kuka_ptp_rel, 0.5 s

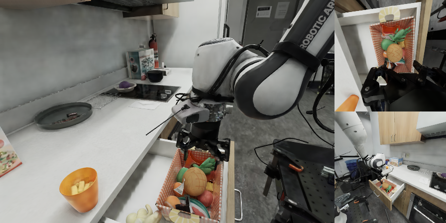R joints 0 7 10 -147 -3 157 -76, 455 87 210, 5 1 -100, -100 1 -5, 88. Camera 382 468 577, 37 -82 -44, -92 -40 -4

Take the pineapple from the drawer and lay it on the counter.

PTP_REL {A1 -9.57, A2 3.81, A3 7.18, A4 2.75, A5 14.64, A6 -0.65, A7 -16.34}
GRIP(88.3)
